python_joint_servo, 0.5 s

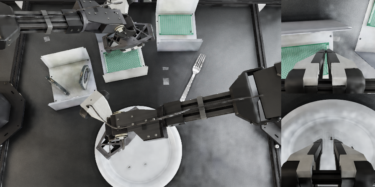R joints 8 39 -18 -1 67 51, -67 57 27, 1 3 -100, 74 -67 -1, 19. L joints 26 27 6 5 43 -78, 228 23 29, 15 -20 -97, 18 -96 23, 3. Camera -161 11 788, 29 -1 -96, 0 -100 1
right.servo_j([0.131, 0.685, -0.316, -0.021, 1.175, 0.884])
right.gripper.move(0.019)
left.servo_j([0.450, 0.475, 0.107, 0.082, 0.750, -1.364])
left.gripper.move(0.003)

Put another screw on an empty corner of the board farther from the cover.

right.servo_j([0.130, 0.713, -0.314, -0.023, 1.184, 0.893])
left.servo_j([0.451, 0.493, 0.098, 0.083, 0.749, -1.362])
left.gripper.move(0.000)
